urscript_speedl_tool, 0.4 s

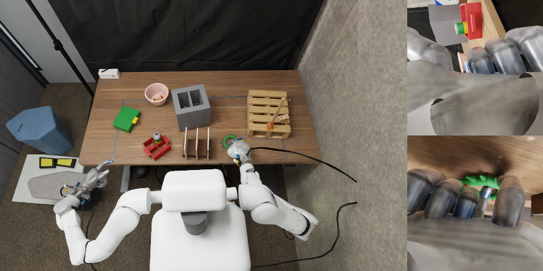R 144 1338 614, -37 88 30, -43 13 -90, 12, tips -44 -158 215, -46 -193 218, -19 -163 137, 2 -167 131, 22 -172 125. L -511 1220 439, 96 -7 27, -17 65 74, 91, tips -54 115 214, -58 225 215, -11 152 136, 10 155 132, 31 158 127. Camera 1350, -1 89 46, 100 1 0

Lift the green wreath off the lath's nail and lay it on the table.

speedl(in_tool([0.000, -0.001, 0.000, -0.01, 0.01, 0.00]), a=5) # right
rq_move(172) # right
set_thumb([-0.008, 0.018, 0.006]) # right
set_index([-0.006, -0.012, 0.003]) # right
set_middle([0.000, 0.000, 0.000]) # right
set_ring([0.000, 0.000, 0.000]) # right
set_little([0.000, 0.000, 0.000]) # right
speedl(in_tool([0.000, 0.000, 0.000, 0.00, 0.00, 0.00]), a=5) # left
rq_move(14) # left
set_thumb([0.000, 0.000, 0.000]) # left
set_index([0.000, 0.000, 0.000]) # left
set_middle([0.000, 0.000, 0.000]) # left
set_ring([0.000, 0.000, 0.000]) # left
set_little([0.000, 0.000, 0.000]) # left
